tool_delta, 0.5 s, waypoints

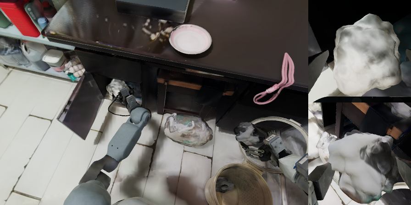R 357 630 206, -31 58 76, 79 -28 54, 80. L -219 914 591, -51 34 79, 84 0 54, 101. Camera 1195, 0 88 48, 100 0 0

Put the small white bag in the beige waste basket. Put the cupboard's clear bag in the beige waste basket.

R500499500500500500459 L493503529507500497501
